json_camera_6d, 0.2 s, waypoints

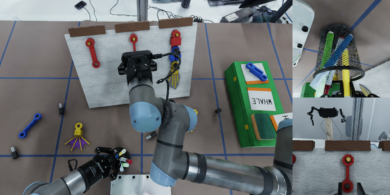R -40 -154 617, -12 -67 73, 99 -12 5, 32. L -100 222 639, 64 -24 73, -55 -80 23, 14. Camera 797, 2 -35 -94
{"right": {"position": [-0.040, -0.154, 0.617], "rotation": [-0.052, -0.728, -0.683, 0.991, -0.122, 0.054], "gripper": 0.032}, "left": {"position": [-0.100, 0.222, 0.639], "rotation": [-0.527, 0.552, 0.646, -0.554, -0.800, 0.231], "gripper": 0.014}}

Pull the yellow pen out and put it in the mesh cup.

{"right": {"position": [-0.041, -0.164, 0.622], "rotation": [-0.048, -0.729, -0.682, 0.991, -0.119, 0.057], "gripper": 0.032}, "left": {"position": [-0.100, 0.222, 0.639], "rotation": [-0.527, 0.552, 0.646, -0.554, -0.800, 0.231], "gripper": 0.028}}
